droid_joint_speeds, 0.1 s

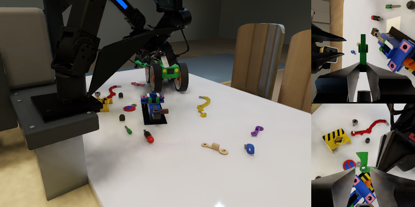R joints 15 113 72 -38 -43 87, 338 -38 230, -7 71 -71, 94 28 19, 22. L joints -15 136 95 -49 62 -6, 371 -12 193, -26 -84 -48, -2 50 -86, 11. Camera -146 -737 383, 56 74 -37, 79 -61 0

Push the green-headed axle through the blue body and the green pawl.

[-0.23, -0.47, -0.40, 0.09, 0.36, -0.25, 0.74, -0.08, 0.12, 0.18, -0.10, -0.04, 0.72, 1.00]
